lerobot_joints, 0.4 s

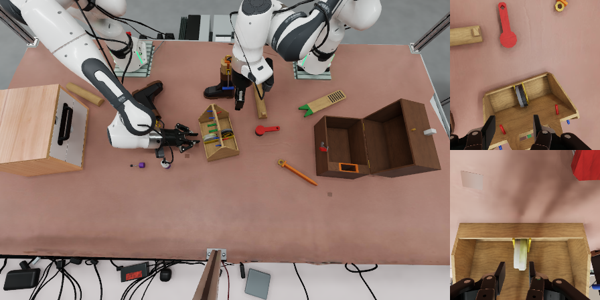R joints 2 38 25 -112 62 133 46, 489 -108 86, -23 79 -57, -96 -27 2, 34. L joints -46 7 -2 -116 5 130 -139, 411 75 265, 14 -6 -99, 99 -4 14, 50. Camera 836 32 936, -32 -1 -95, -2 100 0
{"right_j1.pos": 2.3, "right_j2.pos": 37.8, "right_j3.pos": 24.7, "right_j4.pos": -111.6, "right_j5.pos": 61.6, "right_j6.pos": 133.4, "right_j7.pos": 46.5, "right_grip.pos": 38, "left_j1.pos": -46.5, "left_j2.pos": 6.6, "left_j3.pos": -1.9, "left_j4.pos": -116.2, "left_j5.pos": 4.6, "left_j6.pos": 130.3, "left_j7.pos": -138.9, "left_grip.pos": 57}

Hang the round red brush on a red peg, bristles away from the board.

{"right_j1.pos": 1.3, "right_j2.pos": 36.5, "right_j3.pos": 25.2, "right_j4.pos": -113.1, "right_j5.pos": 61.8, "right_j6.pos": 133.2, "right_j7.pos": 46.1, "right_grip.pos": 39, "left_j1.pos": -44.4, "left_j2.pos": 4.7, "left_j3.pos": -0.7, "left_j4.pos": -123.8, "left_j5.pos": 2.1, "left_j6.pos": 134.1, "left_j7.pos": -137.4, "left_grip.pos": 56}
